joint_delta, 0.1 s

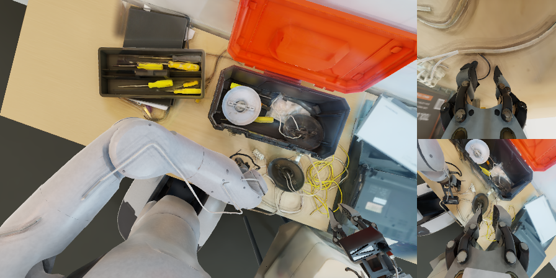R joints -20 14 23 -125 -15 -38 33, 349 -290 302, 39 55 -74, 88 -45 14, 21. L joints 10 -99 28 -76 27 -21 -58, 263 -83 13, 0 0 -100, -90 44 1, 31. Camera 373 93 770, -9 -4 -100, 53 -85 -1

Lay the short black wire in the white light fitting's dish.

R500500500500500500500499 L500500500501500500500495
